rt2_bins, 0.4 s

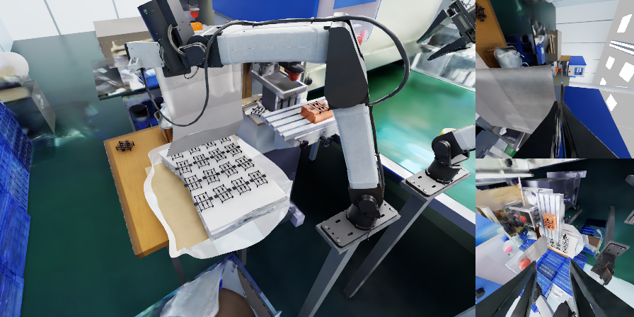R 169 -116 488, 53 31 -79, -83 1 -56, 49. L 489 444 477, 96 -14 -22, 22 0 98, 6. Camera -176 594 690, 66 -34 -67, -46 -89 0

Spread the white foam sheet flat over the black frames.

0 128 128 128 128 128 128 127 163 129 126 128 120 128 255
